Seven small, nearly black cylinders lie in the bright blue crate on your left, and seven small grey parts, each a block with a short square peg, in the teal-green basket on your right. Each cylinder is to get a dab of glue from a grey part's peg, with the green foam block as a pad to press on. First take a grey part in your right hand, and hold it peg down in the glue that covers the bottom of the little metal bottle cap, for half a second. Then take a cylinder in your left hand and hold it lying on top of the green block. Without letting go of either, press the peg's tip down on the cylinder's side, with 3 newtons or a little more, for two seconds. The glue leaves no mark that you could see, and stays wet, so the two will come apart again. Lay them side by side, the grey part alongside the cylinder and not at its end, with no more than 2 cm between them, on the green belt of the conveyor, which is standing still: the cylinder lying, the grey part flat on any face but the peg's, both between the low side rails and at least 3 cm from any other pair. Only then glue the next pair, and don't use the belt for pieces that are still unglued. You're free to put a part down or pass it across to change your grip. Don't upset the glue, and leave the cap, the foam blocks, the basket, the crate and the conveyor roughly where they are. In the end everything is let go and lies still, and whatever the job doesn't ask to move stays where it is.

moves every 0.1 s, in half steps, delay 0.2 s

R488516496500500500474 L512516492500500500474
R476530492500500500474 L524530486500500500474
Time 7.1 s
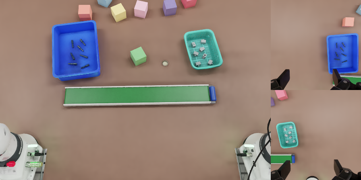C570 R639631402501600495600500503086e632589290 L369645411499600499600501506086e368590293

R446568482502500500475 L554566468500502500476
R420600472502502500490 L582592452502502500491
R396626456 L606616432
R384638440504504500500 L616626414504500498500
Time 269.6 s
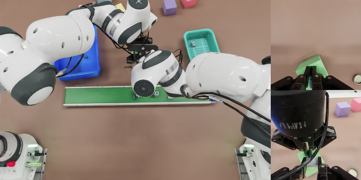C570 R504734382499568574600501500023e574612286 L500744392500600505600500503007e423625313

R476524518 L500510498
R478522516 L500510498
R478520516 L500510498
R478518516 L500510498
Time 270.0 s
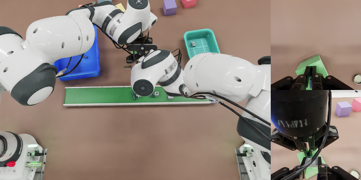C570 R504735383499567574600500501023e573613286 L500744392500600505600500503007e423625313

R478518516 L500510498
R478518516 L500510498
R482518514 L500510498
R488514510 L500510498
R494508506 L500510498
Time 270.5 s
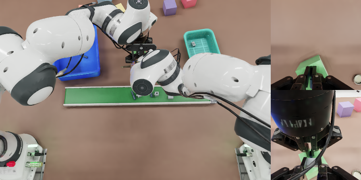C570 R502736384498567574600500502023e572615286 L500744392500600505600500503007e423625313

L500510498
R500496498 L500510498
R504494496 L500510498
R506494496 L500510498
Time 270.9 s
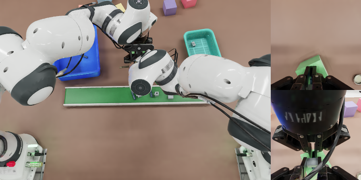C570 R500738385498567574600499503023e570617287 L500744392500600505600500503007e423625313

R506496496 L500510498
R506496496 L500510498
R506496496 L500510498
R506496496 L500510498
R506496496 L500510498
R506496496 L500510498
R504496494 L500510498
R504496494 L500510498
R504498494 L500510498
R504498494 L500510498
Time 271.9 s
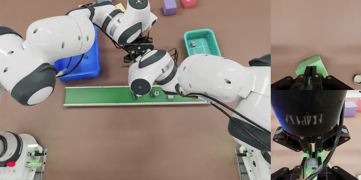C570 R500738385498567574600500503023e570617287 L500744392500600505600500503007e423625313

R504500496 L500510498
L500510498
L500510498
L500510498
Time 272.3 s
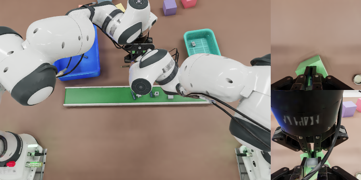C570 R501738385498567574600500503023e571616287 L500744392500600505600500503007e423625313

L500510498
R498500502 L500510498
R498502502 L500510498
R498504504 L500510498
R496506504 L500510498
R496510504 L500510498
R496512504 L500510498
R496514504 L500510498
R496514504 L500510498
R496514504 L498510498
R496514504 L498510498
R496514504 L498510498
R496514506 L498510498
R494512506 L498510498
R494510506 L500510498
R494510506 L500510498
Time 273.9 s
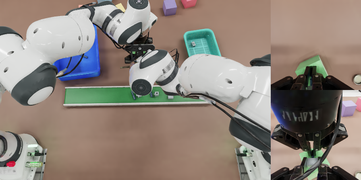C570 R501739385498567574600499503023e570617287 L501744393500600505600500503007e424625313

R494510506 L500510498
R494510504 L500510498
R498508502 L500510498
R500508500 L500510498
R500508500 L500510498
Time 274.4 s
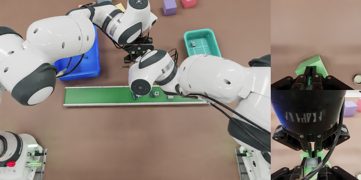C570 R500739385498567574600499503023e570617287 L500744392500600505600500503007e424625313

R502508500 L500510498
R502508500 L500510498
R502508498 L500510498
R502508498 L500510498
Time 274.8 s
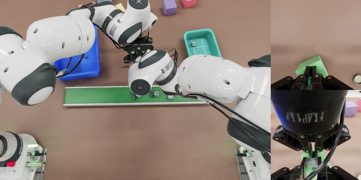C570 R500739385498567574600499503023e570617287 L500744392500600505600500503007e424625313

R502508498 L500510498
R502508498 L500510498
R502508498 L500510498
R502508498 L500510498
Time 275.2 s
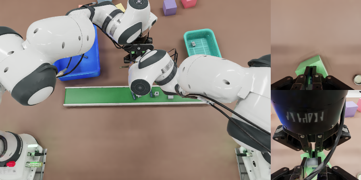C570 R500739385498567574600499503023e570617287 L500744392500600505600500503007e424625313

R502508498 L500510498
R502508498 L500510498
R502508498 L500510498
R502508498 L500508498
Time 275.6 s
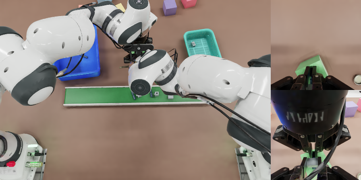C570 R500739385498567574600499503023e570618287 L500744392500600505600500503007e424625313

R502508498 L500510498
R502508498 L500508498
R502508498 L500508498
R502508498 L500508498
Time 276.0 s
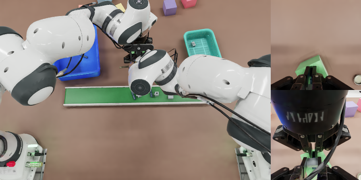C570 R500739385498567574600499503023e570618287 L500744392500600505600500503007e424625313

R502508498 L500508498
R502508498 L500508498
R502508498 L500508498
R502508498 L500508498
R502508498 L500508498
R502508498 L500508498
R502508498 L500508498
R502508498 L500508498
R502508498 L500508498
R502508498 L500508498
R502506498 L500508498
R502494498 L500508498
R502482498 L500508498
R502466496 L500494498
R502448492 L500482498
R504438478 L500462498
R506428464 L498444498
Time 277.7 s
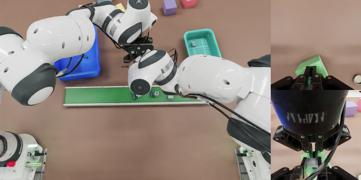C570 R500738385498567574600500503023e570617286 L501744393500600505600500503007e424625313

R512422440498502498490 L484434498
R518424420494504498490 L470426498
R524438404480512496490 L438424504
R528450398468520496490 L412424512
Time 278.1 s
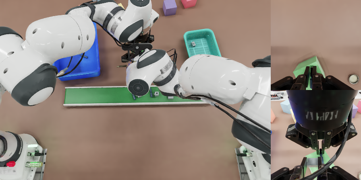C570 R497733382497567575600502502023e572614285 L502739395501600506600499503007e423624313

R528466400452528498490 L392430514
R526476404442534502490 L380438512494502502492
R522484406432540510490 L398450500494502502492
R516484408428544514490 L420460488494502502492
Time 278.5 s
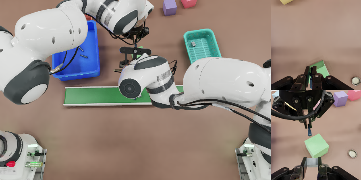C570 R498731369506578562599501489023e577610284 L494732400500600508600500504007e420620312

R510484406426546522490 L448470476494504500492
R506484400426546526490 L466476472494504500492
R506484396426546532490 L474480474496504500492
R506482392428546538490 L478480476
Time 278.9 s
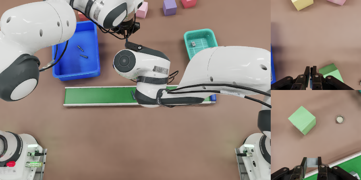C570 R499735355509596526593501463023e581607290 L486729403500600507600500505007e415616312

R498482402434548542490 L478480476
R490482412440548546490 L478480478
R470484436448550550490 L480480478
R452486456456550550490 L484484484
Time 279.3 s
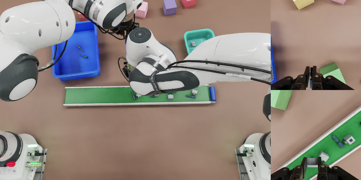C570 R496738342491599488578499437023e584607296 L485729402500600506600500504007e415615312

R442488472464548550490 L490488490
R434494482470546548490 L494496496
R436500486476540544490 L498502502
R440504488480536540490 L500506506
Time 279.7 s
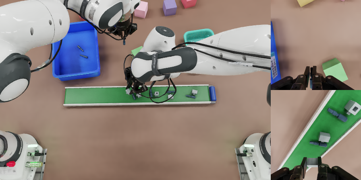C570 R488740337459587472555499417023e587607302 L483726399501600505600499503007e412612310

R452510490488524532490 L502510508
R460512492494514524490 L502512508
R470510496498506516490 L502514510
R478504496500500512490 L502518510
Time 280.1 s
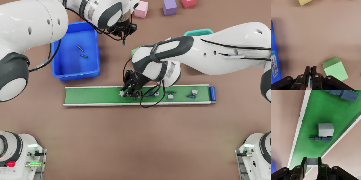C570 R482745335439575474536498407023e586611308 L482726398501600504600499503007e412611310

R480492496502496510490 L502516512
R482480496504496508490 L504514512
R482472496504496508490 L504512514
R484468494504494508490 L506512514
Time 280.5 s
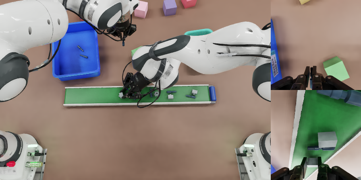C570 R481750335436573475533497406023e584615312 L482727398500600504600499503007e412611310

R484468494504494508490 L506512514
R486468494504494508490 L506512514
R490470494504496506490 L506512514
R496476496 L506510512
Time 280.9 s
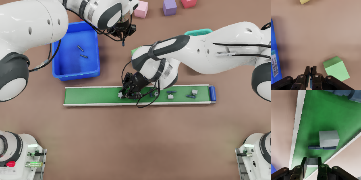C570 R479749335435572475534498406023e584615312 L482727398500600504600500503007e412611310

R502482498 L506506510
R504486498 L506500508
R508492496 L504496506
R508498494 L502496504
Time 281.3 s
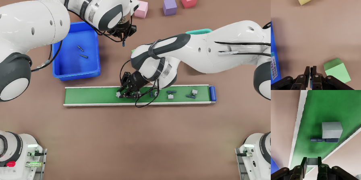C570 R478747335434571475535500406023e584615312 L482729399500600505600500503007e412612311

R510502494
R508502494
R504502496
hold
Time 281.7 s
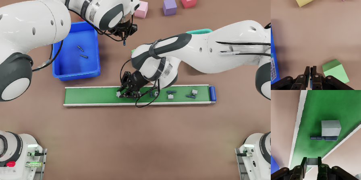C570 R478746335434571475535500406023e585614312 L483728400500600505600499502007e413613311

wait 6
R500504502
R500508502
R498514502
R498522502
R498526502
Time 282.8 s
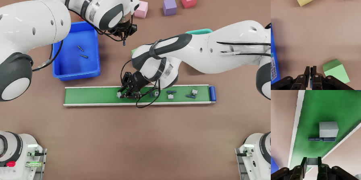C570 R479746335434571475535500406023e585614311 L483729399500600505600500503007e413613311

R498530502
R496530502
R494528502
R494526504498498500517
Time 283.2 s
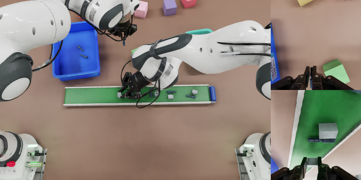C570 R479747335434571475535500406023e585614311 L483729399500600505600500503007e413613311

R492522504498498500517
R492522504498500500517
R492518506500500502510
R490514506
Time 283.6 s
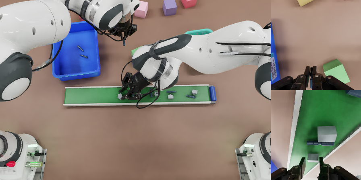C570 R480748334434571475535500406034e585615312 L483729399500600505600500503007e413613311

R490508508
R494502506
R496496504
R500494500
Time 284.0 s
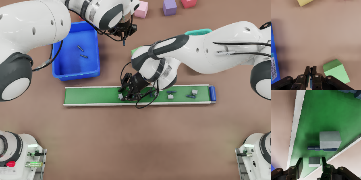C570 R479751335434571475535500407040e584617313 L483729399500600505600500503007e413613311

R502496498
R502498498
R504496498
R504494498
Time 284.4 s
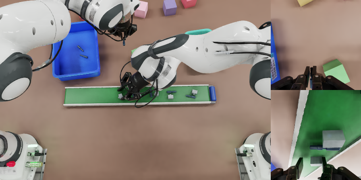C570 R478751335434571475535500406040e584617314 L483729399500600505600500503007e413613311

R504486498
R504476498
R508456500
R512436504500500496500
R540424522502500488500
R570422536504500480500
R618440562510502470500 L496502484498498500492
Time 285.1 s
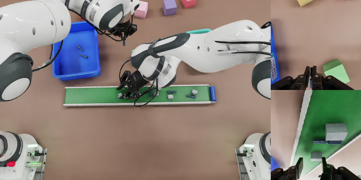C570 R477747337433570476535501406040e585615313 L483728399500600505600500503007e413613311

R652458583512504462500 L494506466498496500492
R674474593514506456500 L484516420498490500492
R680484595514508454500 L474524378498484500492
R678488593514506454500 L465528338498480498492
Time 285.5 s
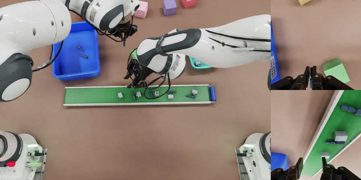C570 R493740352444581483534504406040e591608309 L483730397499600504600501505007e413611309

R674488589514506454500 L457530316498476496492
R670488587514506454500 L449528304498476496492
R666486587514508454500 L443528304498474494492
R664486587514508456500 L443526310500476494492
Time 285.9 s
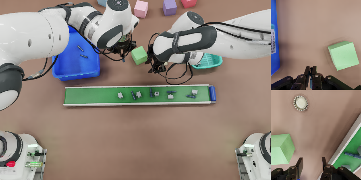C570 R518740370463593493533506406040e597603307 L480736373497600501598503517007e410605301

R664484589516508456500 L445524318500476494492
R664484591516506456500 L453522342500480494492
R664484593516506454500 L460520364500482492492
R658488591516508456500 L470516406500488492492
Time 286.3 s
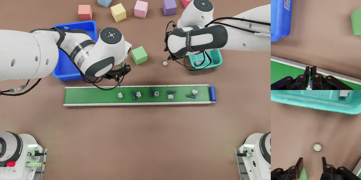C570 R538740385481598502533508406040e599602307 L474741349496600500596504528007e405599293

R650492593516508456500 L478514436500492492492
R622512580512508462500 L488508466502494492492
R598534570510506466500 L496502484502496492492
R564550548508506474500 L500496490502498492492
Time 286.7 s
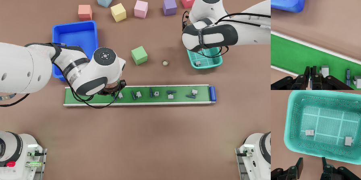C570 R562739400500599511533510406040e600602309 L470745334496600499594504534007e401596288

R538560532506504480500 L502494492500500494492
R520552520506504486500 L502494492500500494492
R512540514506504490500 L502494492500500494492
R508522512506504492500 L502494492500500494492
